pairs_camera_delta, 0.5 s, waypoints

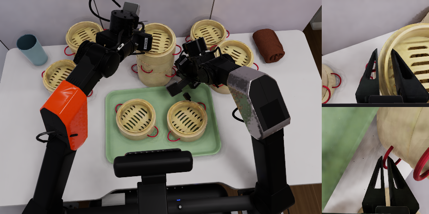R 66 -128 935, -47 -7 88, -56 -75 -35, 5. L -66 -234 810, 26 -54 80, 95 27 -13, 17. Camera 832, -2 -41 -91

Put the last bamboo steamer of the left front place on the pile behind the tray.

R: position x=+0 y=+0 z=+0 rotation rx=-0.1 ry=+0.0 rz=+0.1 grip=-5 | L: position x=+0 y=+0 z=-2 rotation rx=-0.1 ry=+0.0 rz=+0.0 grip=+18
